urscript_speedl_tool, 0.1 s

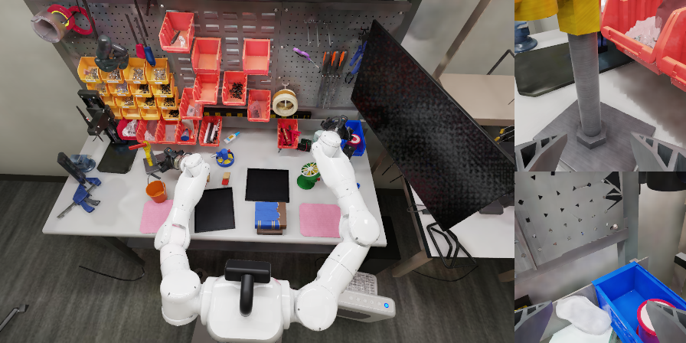R 382 917 844, 44 42 79, 85 11 -52, 66. L -467 1106 790, -75 45 49, 56 3 83, 43. Camera 1198, 1 84 54, 100 -1 0

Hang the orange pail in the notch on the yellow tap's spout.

speedl(in_tool([0.000, 0.000, 0.000, 0.00, 0.00, 0.00]), a=5) # right
rq_move(42) # right
speedl(in_tool([-0.020, -0.017, 0.075, 0.20, -0.06, -0.25]), a=5) # left
rq_move(113) # left
